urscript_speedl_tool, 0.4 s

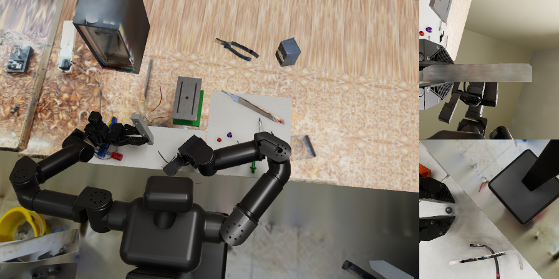R -71 1424 305, 1 100 0, -67 0 74, 21. L -250 1255 375, 95 -27 -14, -22 -28 -94, 26. Camera 1445, 0 96 28, 100 0 0

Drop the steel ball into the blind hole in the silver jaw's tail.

speedl(in_tool([-0.001, 0.001, 0.010, 0.00, 0.00, 0.00]), a=5) # right
rq_move(205) # right
speedl(in_tool([0.000, 0.000, 0.000, 0.00, 0.00, 0.00]), a=5) # left
rq_move(255) # left
